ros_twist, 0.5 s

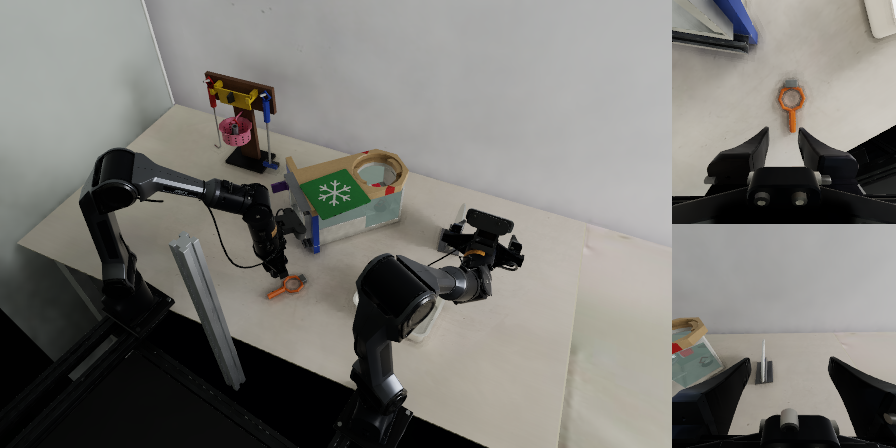R 396 -396 203, 94 -1 -34, -1 -100 0, 99. L 195 35 87, 6 -3 -100, -60 -80 -1, 37. Camera -352 -370 993, 60 27 -75, 41 -91 0

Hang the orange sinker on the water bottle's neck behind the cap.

right_twist: {linear: {x: 0.000, y: 0.000, z: 0.000}, angular: {x: 0.00, y: 0.00, z: 0.00}}
right_gripper: {position: 0.099}
left_twist: {linear: {x: -0.021, y: -0.018, z: 0.003}, angular: {x: 0.04, y: 0.07, z: 0.07}}
left_gripper: {position: 0.038}
